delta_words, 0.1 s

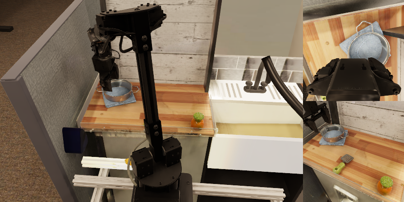R -127 434 644, 5 99 13, 26 -13 96, 49. Camera 523, -1 62 78, 100 1 0

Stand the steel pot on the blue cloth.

R up 2 tipleft 1 open 1
